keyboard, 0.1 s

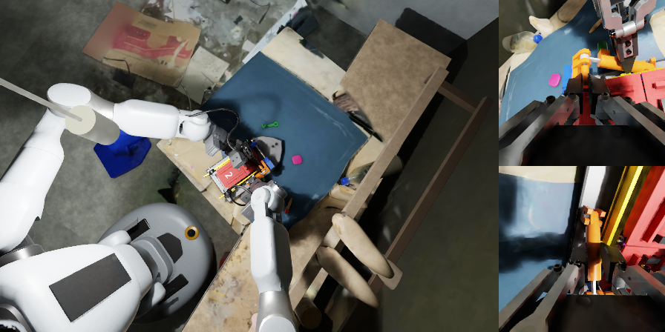R 26 1037 86, -10 94 32, -74 -29 61, 18. L 40 997 137, 73 56 -39, -68 53 -52, 9. Camera 1087, 0 99 13, 100 0 0

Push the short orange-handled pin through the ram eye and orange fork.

R> x18 L> d1 e1 x9
